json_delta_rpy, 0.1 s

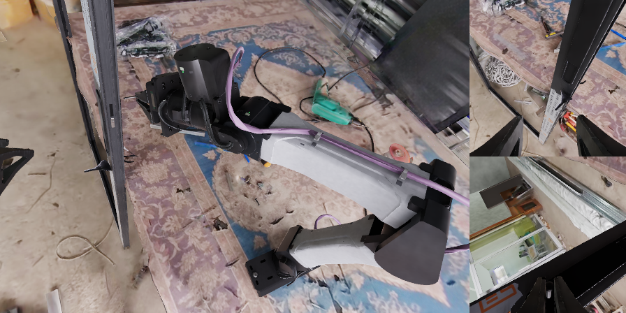R 371 -10 304, 73 53 -43, -52 2 -85, 6. L 310 198 297, 60 -56 -57, -68 -74 2, 38. Camera 22 23 675, 40 -36 -84, -38 -90 20

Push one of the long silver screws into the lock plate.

{"right": {"grip": 0.00}, "left": {"grip": 0.42}}
